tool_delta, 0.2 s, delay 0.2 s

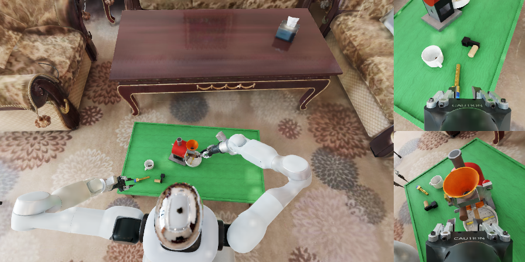R 50 1257 569, -66 74 10, 50 33 80, 38. L -374 1371 418, 49 81 32, 36 15 -92, 33. Camera 1651, 2 86 51, 100 -2 0

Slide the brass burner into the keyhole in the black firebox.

R500500500500500500501 L476488491503492508501
